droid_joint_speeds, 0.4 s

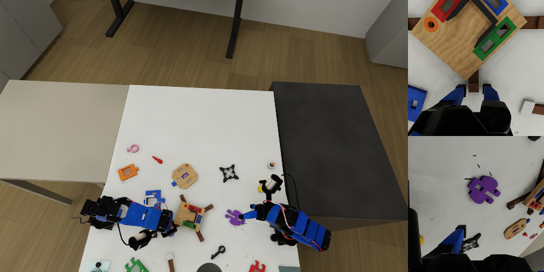R joints 38 -98 79 75 45, 53 -182 67, 24 52 -82, -34 83 43, 114. L joints 0 18 5 67 -49, -33 85 21, 0 1 -100, -85 -52 -1, 26. Camera -90 -19 824, 47 2 -88, 8 -100 2

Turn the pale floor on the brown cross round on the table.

[0.00, 0.00, 0.00, 0.00, 0.00, 0.00, 0.00, 0.00, 0.00, 0.00, 0.00, 0.78]
